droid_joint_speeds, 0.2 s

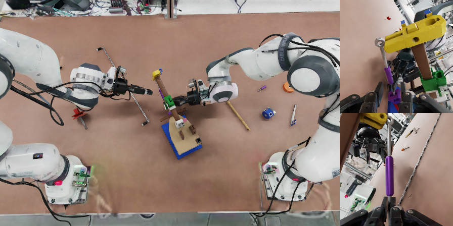R joints 20 37 24 -126 118 124 -118, 317 37 83, -10 97 -21, 61 -11 -79, 6. L joints 5 18 -33 -142 -100 126 101, 354 121 141, -6 -94 -35, -54 -26 80, 28. Camera -85 18 1042, 34 0 -94, -1 -100 -1

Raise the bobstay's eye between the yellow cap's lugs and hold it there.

[0.04, -0.03, -0.03, 0.01, -0.05, 0.03, 0.02, 1.00, 0.00, 0.00, 0.00, 0.00, 0.00, 0.00, 0.00, 0.67]
